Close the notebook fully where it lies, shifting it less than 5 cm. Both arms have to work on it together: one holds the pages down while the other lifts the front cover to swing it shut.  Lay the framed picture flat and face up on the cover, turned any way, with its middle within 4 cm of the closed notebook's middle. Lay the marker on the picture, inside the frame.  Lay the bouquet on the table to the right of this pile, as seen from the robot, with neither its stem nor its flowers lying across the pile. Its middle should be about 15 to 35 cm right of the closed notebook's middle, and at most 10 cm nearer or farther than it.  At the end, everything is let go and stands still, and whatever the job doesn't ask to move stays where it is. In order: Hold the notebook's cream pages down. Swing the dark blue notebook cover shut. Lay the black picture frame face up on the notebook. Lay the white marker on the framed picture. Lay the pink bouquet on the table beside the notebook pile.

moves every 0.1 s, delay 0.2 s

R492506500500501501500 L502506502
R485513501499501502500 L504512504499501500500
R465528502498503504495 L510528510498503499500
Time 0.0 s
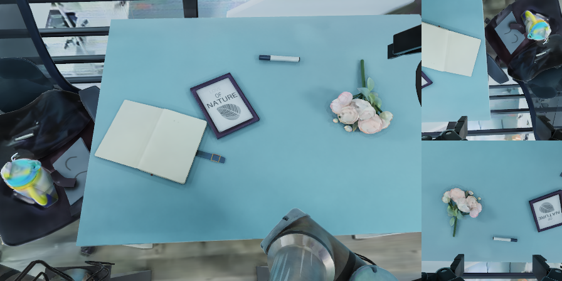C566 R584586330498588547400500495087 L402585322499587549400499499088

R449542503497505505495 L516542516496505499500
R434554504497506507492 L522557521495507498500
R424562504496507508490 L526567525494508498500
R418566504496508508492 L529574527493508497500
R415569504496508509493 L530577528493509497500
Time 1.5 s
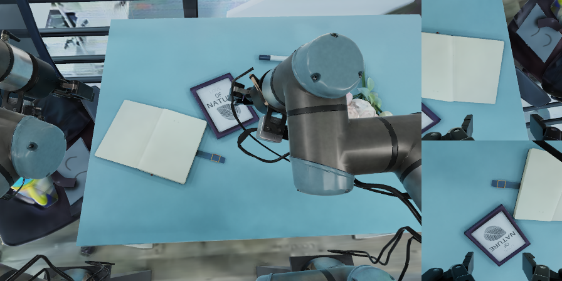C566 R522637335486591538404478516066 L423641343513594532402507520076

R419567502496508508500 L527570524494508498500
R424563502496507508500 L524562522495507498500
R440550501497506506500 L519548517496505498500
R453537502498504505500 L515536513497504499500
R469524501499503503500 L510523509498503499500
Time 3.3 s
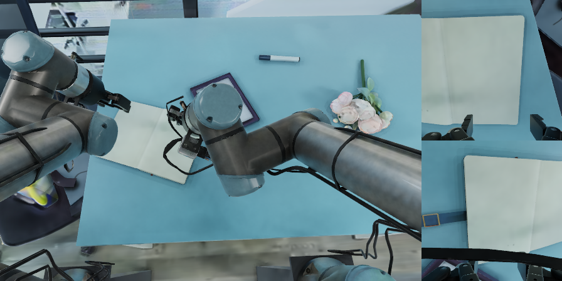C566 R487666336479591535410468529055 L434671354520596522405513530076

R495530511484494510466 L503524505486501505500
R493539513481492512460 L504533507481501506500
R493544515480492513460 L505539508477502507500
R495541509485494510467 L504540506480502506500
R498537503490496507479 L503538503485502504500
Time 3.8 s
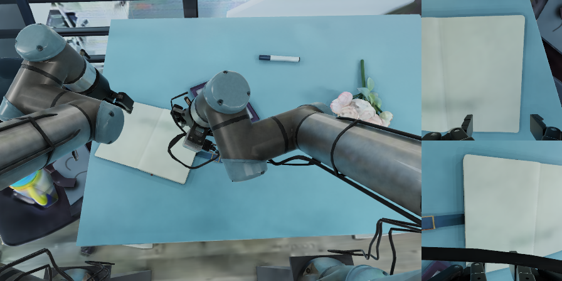C566 R486672338471593523411465528027 L435676355516598511405512529076

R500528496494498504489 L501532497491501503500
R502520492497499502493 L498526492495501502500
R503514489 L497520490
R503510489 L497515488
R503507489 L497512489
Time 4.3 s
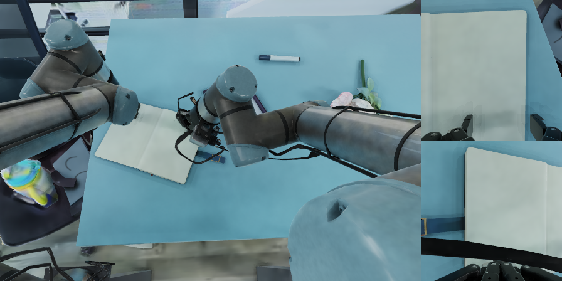C566 R486682339463592512412461528000 L435686356512599497405513529076

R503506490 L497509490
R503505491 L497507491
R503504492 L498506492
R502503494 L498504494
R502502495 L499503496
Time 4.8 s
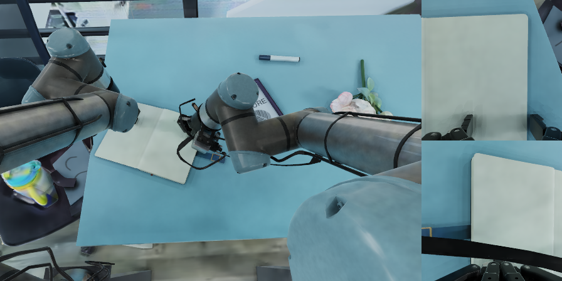C566 R486684337463592512412461528000 L434689353512599496405512529076

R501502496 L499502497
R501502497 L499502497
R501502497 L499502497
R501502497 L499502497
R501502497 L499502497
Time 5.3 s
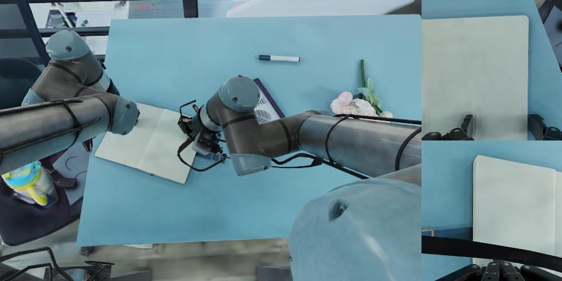C566 R487684336463592512412461528000 L434690352512599497405512529076

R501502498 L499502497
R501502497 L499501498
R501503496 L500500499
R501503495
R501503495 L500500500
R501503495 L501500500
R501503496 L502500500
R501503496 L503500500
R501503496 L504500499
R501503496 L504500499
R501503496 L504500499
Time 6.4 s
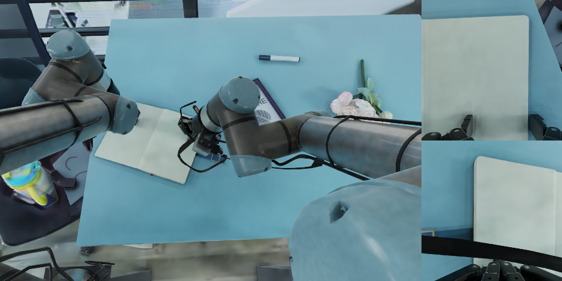C566 R487684335463592512412461528000 L434690352512599496405512529076

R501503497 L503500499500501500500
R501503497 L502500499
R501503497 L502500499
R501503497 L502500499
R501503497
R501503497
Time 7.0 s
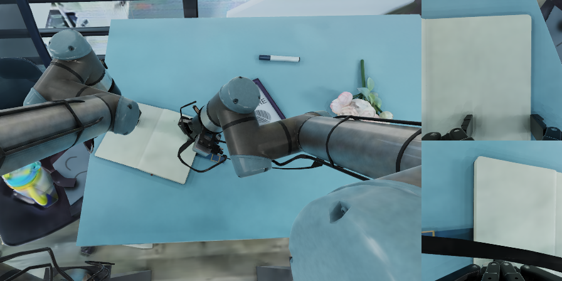C566 R487684335463592512412461528000 L435690352512599496405512529076

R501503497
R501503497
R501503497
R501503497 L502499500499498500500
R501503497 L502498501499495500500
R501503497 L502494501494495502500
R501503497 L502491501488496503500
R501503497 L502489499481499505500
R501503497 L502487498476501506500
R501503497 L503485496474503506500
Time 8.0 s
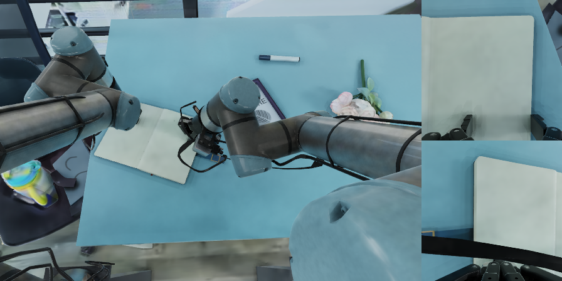C566 R487684335463592512412461528000 L435689353510599492404512526077

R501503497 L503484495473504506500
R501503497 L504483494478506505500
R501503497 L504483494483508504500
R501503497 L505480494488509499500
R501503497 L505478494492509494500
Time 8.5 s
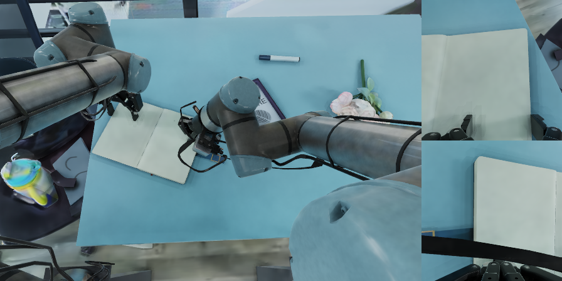C566 R487684335463592512412461528000 L435685352503595468404512526077

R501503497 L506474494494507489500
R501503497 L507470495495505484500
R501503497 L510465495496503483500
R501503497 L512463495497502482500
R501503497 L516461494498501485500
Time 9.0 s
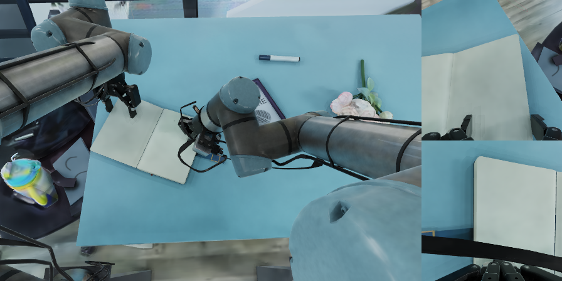C566 R487684335463592512412461528000 L436678351505591460407520532077

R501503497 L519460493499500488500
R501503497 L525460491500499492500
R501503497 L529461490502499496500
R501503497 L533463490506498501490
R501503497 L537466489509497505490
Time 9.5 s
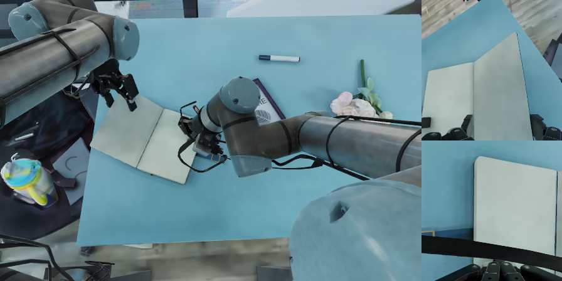C566 R487684335463592512412461528000 L441667349518589458412533533076

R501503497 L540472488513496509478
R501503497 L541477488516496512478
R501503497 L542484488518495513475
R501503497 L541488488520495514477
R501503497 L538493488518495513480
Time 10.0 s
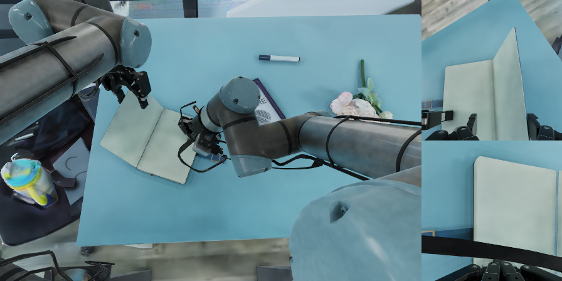C566 R487684335463592512412461528000 L452657346514594468409525533061

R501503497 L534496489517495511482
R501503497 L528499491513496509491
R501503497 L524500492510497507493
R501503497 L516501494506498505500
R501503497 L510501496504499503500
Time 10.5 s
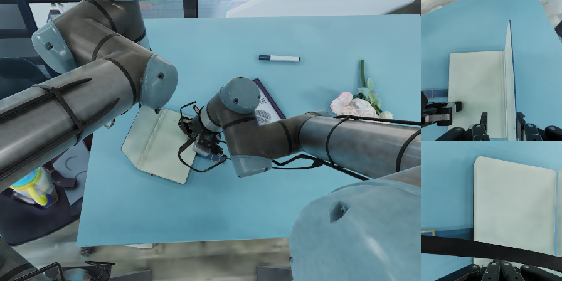C566 R487684335463592512412461528000 L463655343503599485405507532037

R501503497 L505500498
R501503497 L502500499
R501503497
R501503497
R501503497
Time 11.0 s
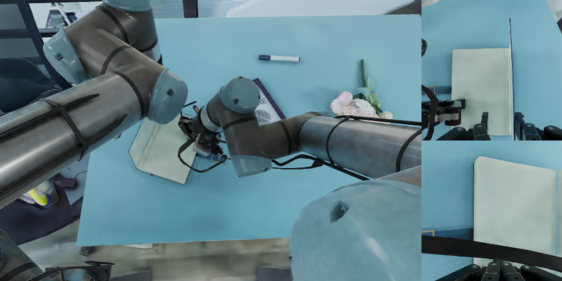C566 R487684335463592512412461528000 L466655342500599490405503531036

R501503497
R501503497
R501503497
R506495495499500500514
R512487493499500500505
R528469491499500500520 L505503498502500507500
R542451491500500500520 L510506497504500514500
R562451502500497498517 L524515492505500518500
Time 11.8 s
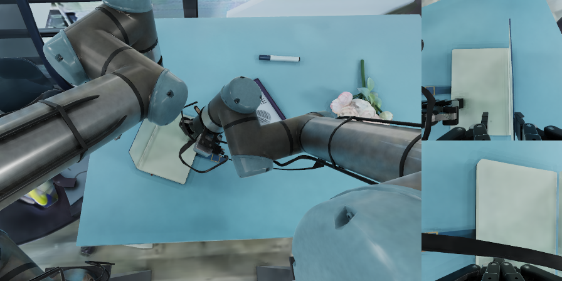C566 R488683334463592512412461528005 L466655342499600490405502531036

R577457513500493496521 L537524488506500521500
R581470522500491495519 L545534486506500520500
R580480529500490495515 L549541485506500518500
R566487527500492496509 L547545485505501515500
R552492522500493497507 L543547486504501512500
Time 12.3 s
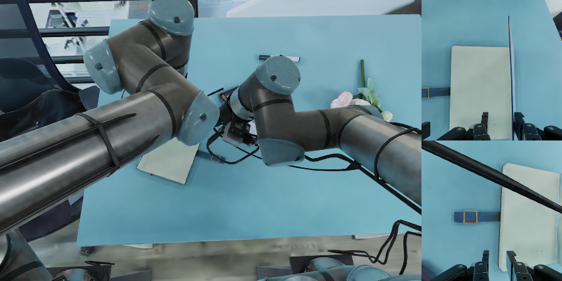C566 R506671336465593510410464524027 L474660340482598495406485530036

R534495515500496498500 L535543489503500509500
R520497509501497499500 L528540491502500506500
R511498505 L521535494502500504500
R505499502 L516532495
R503499501 L515525495
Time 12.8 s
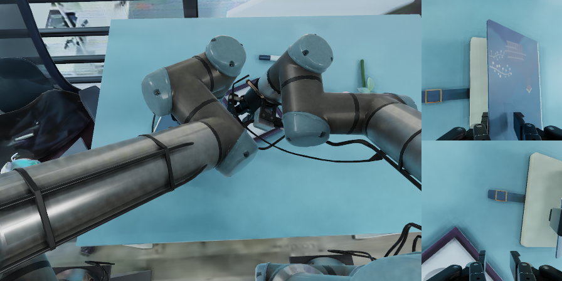C566 R521668343467594508408466518035 L486673336470596499409472530036

L517520494
L518510494
L519501494499500499500
L516485495499500497500
L511471496498500495500
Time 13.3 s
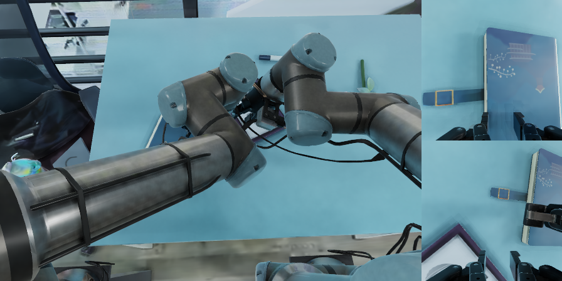C566 R522668343467594508407466517035 L491680334469595500409470530036

L496453500500501490500
L482438504503502484500
R500501507500496497500 L459434512503502481500
R501502514500492495500 L440434518503501479500
R504503534500481489500 L424444525501501480500
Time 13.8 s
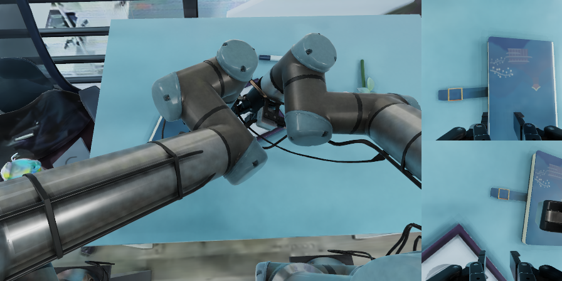C566 R522668343467594508407466517035 L492670334476597500407477530036

R506505550501472485500 L412453530499500481500
R509506565501464481500 L405461533498500483500
R510507574502458478500 L401466534497500484500
R510507574502458478500 L399468535496500485500
R509507571501460479500 L398469536496500485500
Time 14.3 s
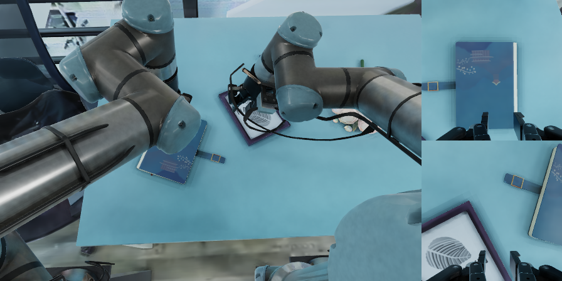C566 R523669354477597503403477497035 L469654341496600500405497531036

R507506557501468483500 L397469536496500485500
R505504545501475486500 L397469536496500485500
R503503529500484491500 L403472534496500486500
R501502518500490494500 L410474532496500487500
R501501509500495497500 L428480525497500489500
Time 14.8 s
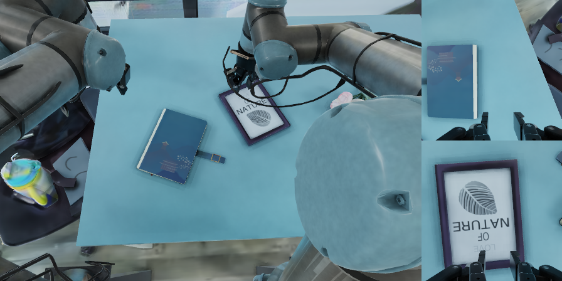C566 R526671372496600500408497461035 L439644352512599496406513530036

R500501505 L444484519497500491500
R500501503 L464490512498500494500
L478494507499500497500
L489497504
L494499502
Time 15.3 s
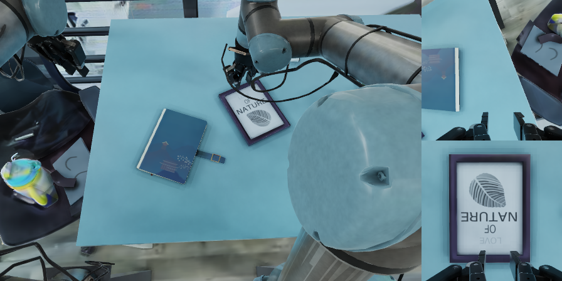C566 R526671376500600500411500455035 L419639359522597493408524530036

L497500502
hold
hold
hold
hold
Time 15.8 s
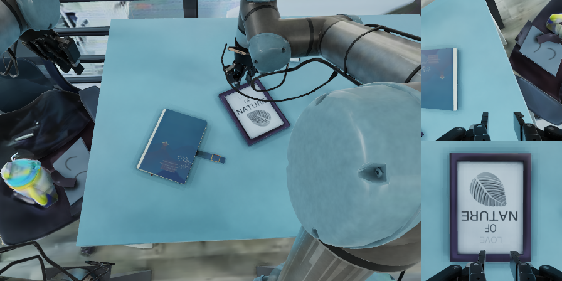C566 R526671376500600500411500455035 L416638360523597493408524530036

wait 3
R505500498
R511501497
R526503494
R540504491
R554506488
R564507486
R563511487
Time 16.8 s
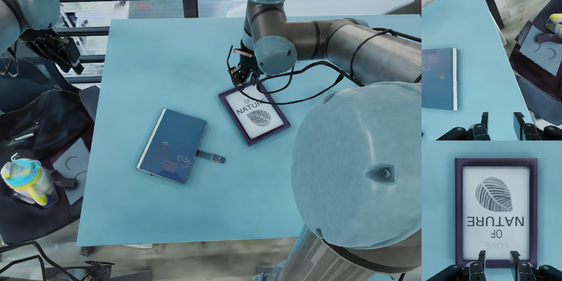C566 R531672375500600499411500455035 L416638360523597492408524530036

R558515487
R543523491
R529530493
R517531496
R509531498
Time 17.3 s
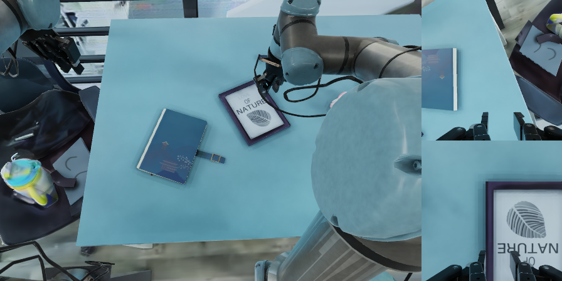C566 R548676371500600500411500455035 L416638360523597492408524530036

R505526499
R503520499
R502513499
R501508499
R501505499
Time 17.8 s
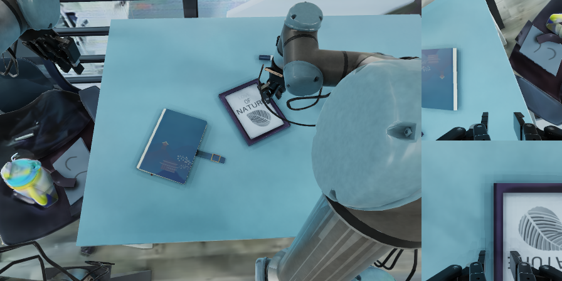C566 R551684370500600500411500455035 L416638360523597492408524530036

R500503500
hold
hold
hold
hold
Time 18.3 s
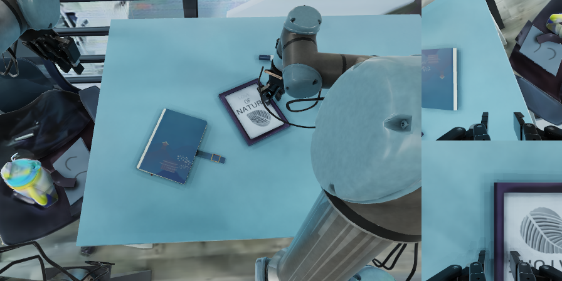C566 R552686370500600500411500455035 L416638360523597492408524530036

hold
hold
R500499500500499500465
R500499500500499500465
R500499500500500500465
hold
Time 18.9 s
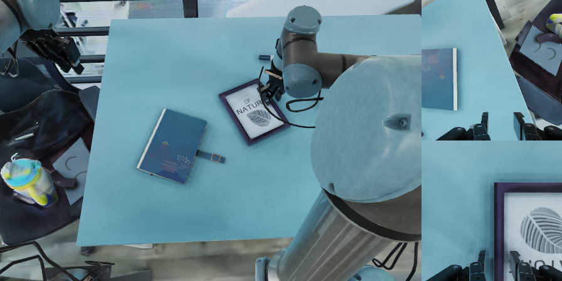C566 R552686370500600500411500455035 L416638360523597492408524530036

R500499500500500500478
R500498500500500500487
R500491500500500500486
R500483500500500500486
R497462498
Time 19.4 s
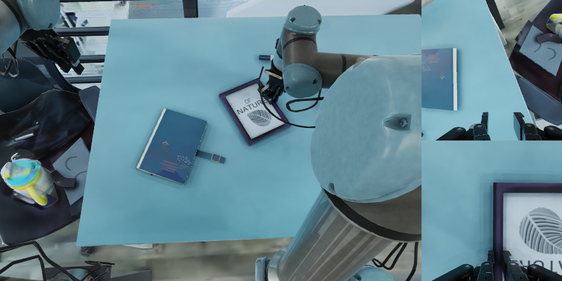C566 R552686370500600499411500455013 L416638360523597492408524530036

R493444495
R472447479500510500490
R452455464500519500490
R434471450500527500490
R423484440500531500490
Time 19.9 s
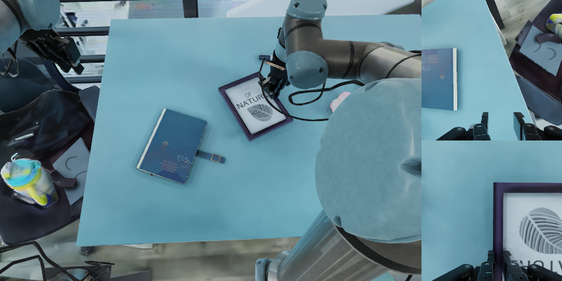C566 R549674369500600499410500457013 L416638360523597492408524530036

R416493434500533500490
R413497432500534500490
R412500431500534500490
R412500431500534500490
R413501432500534500490
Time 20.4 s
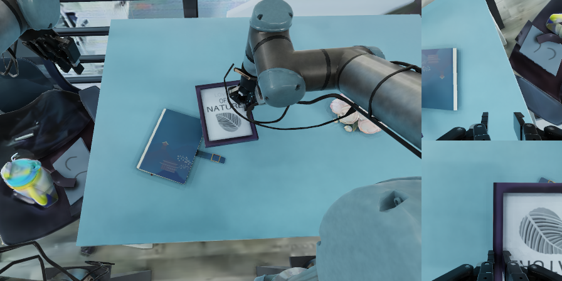C566 R526669352500600499401500487013 L416638360523597492408524530036

R415501433500533500490
R429510443500528500490
R442518453500523500490
R461523469500515500490
R477526480500509500490
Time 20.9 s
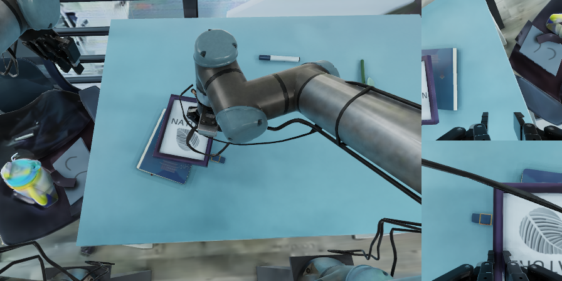C566 R501669332500600499402500521013 L416638360523597492408524530036

R488521489500505500490
R494514494
R497509497
R499505498
R499504499
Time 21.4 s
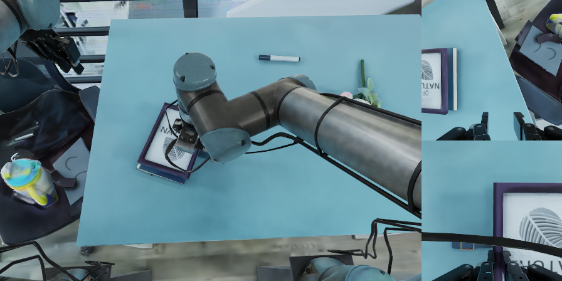C566 R494675326500600500405500531013 L416638360523597492408524530036

R500503499
R500502499
hold
hold
hold
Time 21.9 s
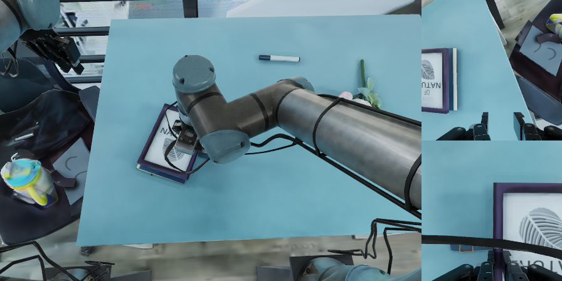C566 R493676326500600500405500532013 L416638360523597492408524530036

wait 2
R500507500
R500515500
R500517500
R500517500
R500512500500500500520
R500508500500500500520
R500505500500500500520
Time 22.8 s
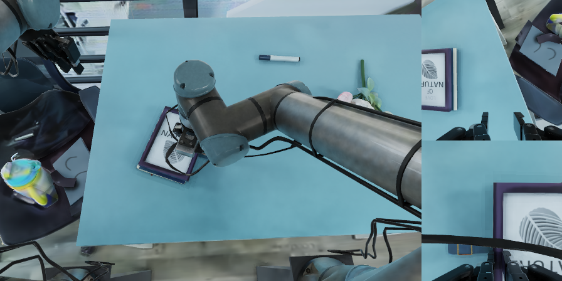C566 R493679326500600500405500532013 L416638360523597492408524530036

R500502500500500500520
R500501500500500500513
hold
hold
R500491500500500500504
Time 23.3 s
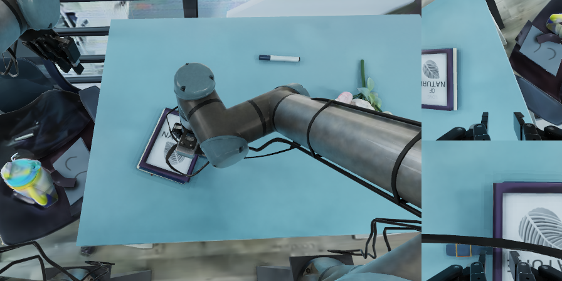C566 R493681326500600500405500532034 L416638360523597492408524530036

R500481500
R508464511500504500505
R515448523500509500505
R531456544500518500500
R544468561500526500500
R555481574501533500500
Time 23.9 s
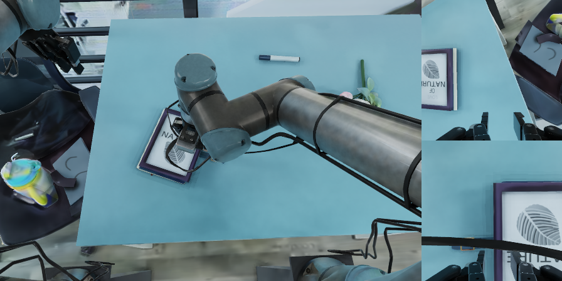C566 R495674328500600499406500534037 L416638360523597492408524530036

R562491583501536500500
R566498587500538500500
R567501589500539500500
R568502590500539500500
R569502590500540500500
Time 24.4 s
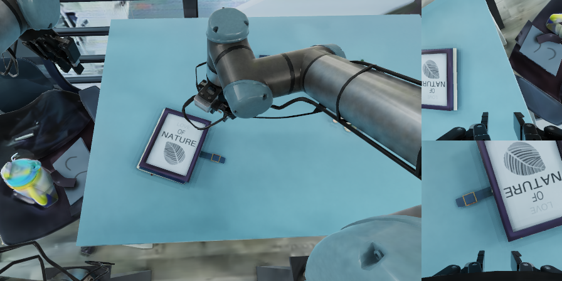C566 R510668350500600500422500563038 L416638360523597492408524530036

R569502590500540500500
R569503590500540500500
R569503590500540500500
R568503590500540500500
R568503589500539500500
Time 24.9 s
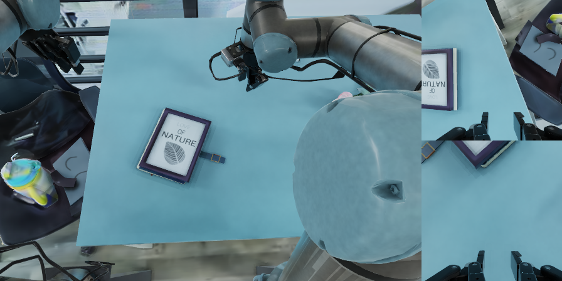C566 R531669377500600500454500589038 L416638360523597492408524530036

R568503589500539500500
R563506582500532500500
R558508575500525500500
R546509559500516500500
R535509545500509500500
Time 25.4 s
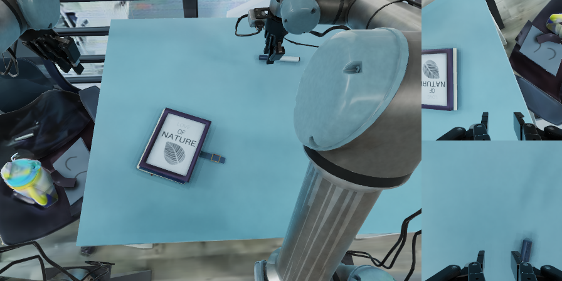C566 R550671403500600500492500600038 L416638360523597492408524530036

R523507529500505500500
R514504517
R508502509
R504500504
R503500502
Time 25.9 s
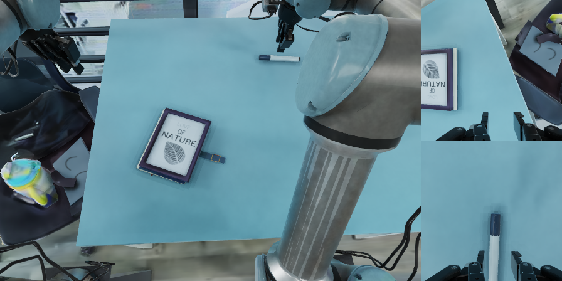C566 R560673416500600500502500600038 L416638360523597492408524530036

hold
hold
hold
hold
hold
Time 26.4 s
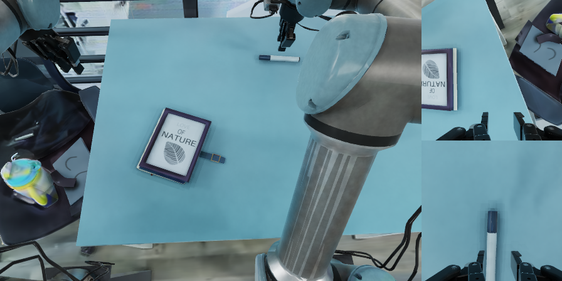C566 R561673417500600500503500600038 L416638360523597492408524530036

hold
R501506497
R503512495500501500500
R505524492500502500500
R507534490
R506537492
R504538494
R503531496
R501524498
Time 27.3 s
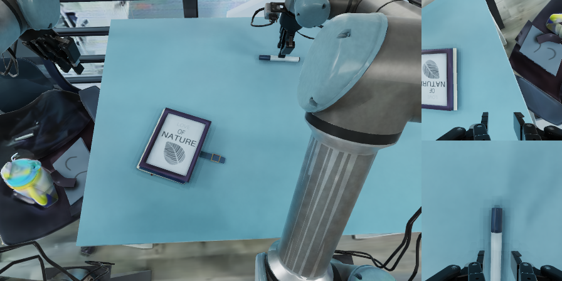C566 R562680415500600500504500600038 L416638360523597492408524530036

R501516499
R500510499
R500506500
R500504500
R500503500
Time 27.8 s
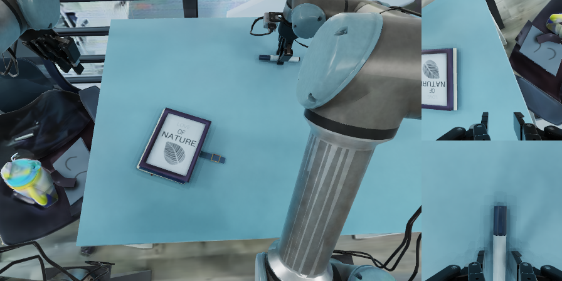C566 R563687414500600500505500600038 L416638360523597492408524530036

hold
hold
hold
hold
hold
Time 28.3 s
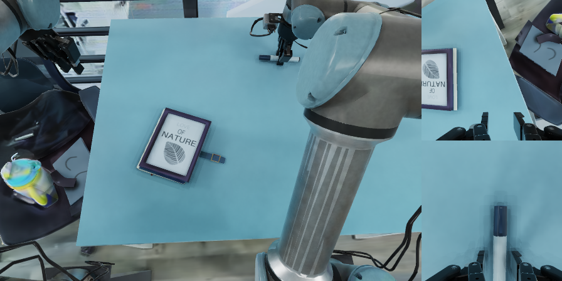C566 R563687414500600500505500600038 L416638360523597492408524530036

hold
R500501500
R500500500500501500462
R500500500500501500462
R500500500500501500462
hold
R500500500500500500475
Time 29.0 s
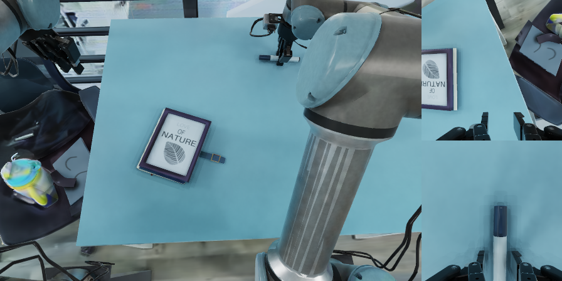C566 R563688414500600500505500600031 L416638360523597492408524530036

R500499500500500500483
R500492500500500500483
R500485500500500500483
R500464499
R499443500
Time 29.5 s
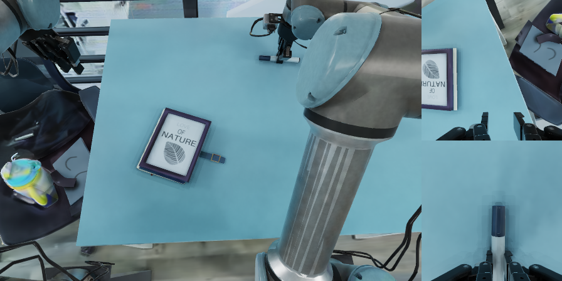C566 R563688414500600499506501600017 L416638360523597492408524530036

R483438484501494500490
R467441469501487500490
R449456452501481500490
R437472438500476500490
R429484431500473500490
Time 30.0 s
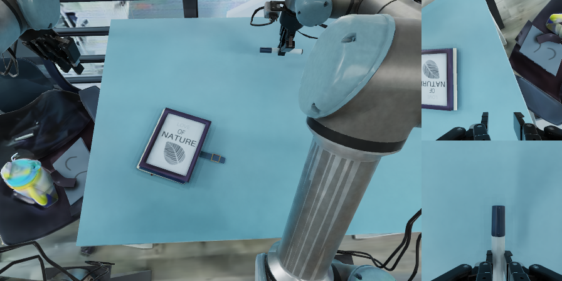C566 R560674411500600499502501600017 L416638360523597492408524530036

R425491427500472500490
R424495425501471500490
R423497424501471500490
R423497424501471500490
R423498423501471500490
